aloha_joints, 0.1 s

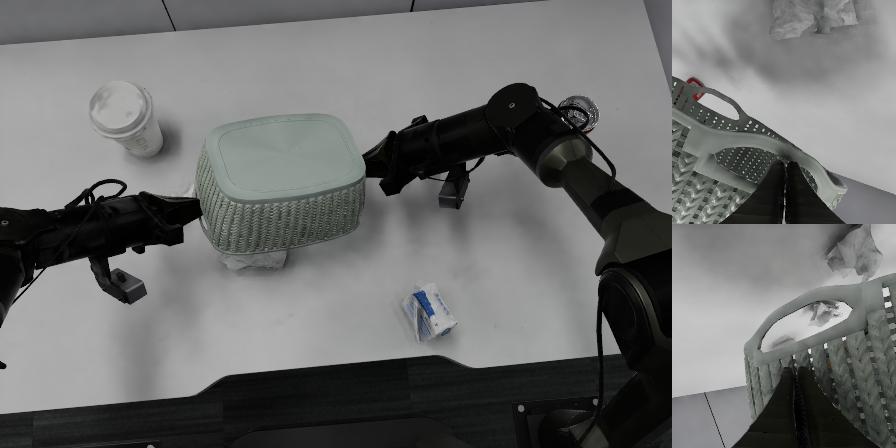R joints 12 113 -74 60 57 106, 372 -65 132, 6 76 -64, -77 44 46, 0. L joints 3 89 -48 -67 52 -108, 325 159 163, 33 -70 -63, 48 70 -53, 0. Camera 99 -2 859, 26 -2 -96, -9 -100 0
[0.057, 1.561, -0.843, -1.167, 0.905, -1.886, 0.00, 0.204, 1.967, -1.289, 1.048, 0.988, 1.857, 0.00]

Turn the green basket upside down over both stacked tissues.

[0.028, 1.502, -0.769, -1.135, 0.959, -1.955, 0.00, 0.301, 1.945, -1.301, 1.038, 1.057, 1.915, 0.00]
